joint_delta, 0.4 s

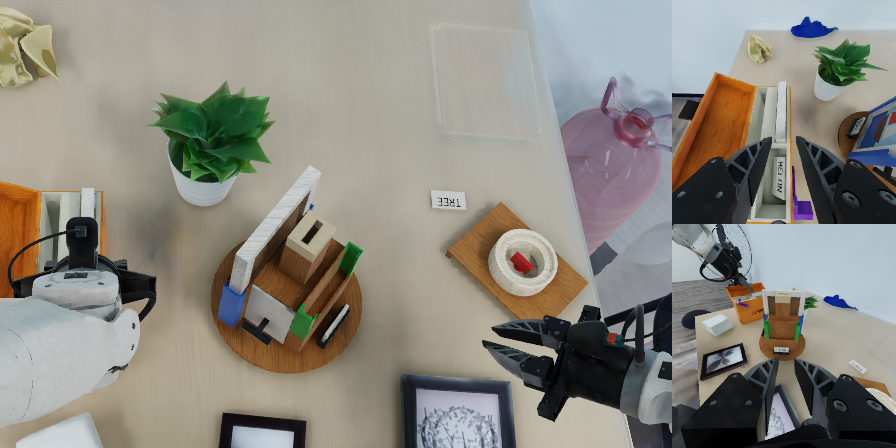R joints -90 37 50 -128 84 -26 23, 336 -217 232, 50 70 -51, 82 -57 1, 20. L joints 123 49 -98 -123 -144 -4 28, 455 259 186, 62 1 -79, 1 -100 0, 31. Camera 11 193 1170, 45 -21 -87, -9 -98 19

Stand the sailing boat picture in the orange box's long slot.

R500500500500500500500501 L446499500443479502527501
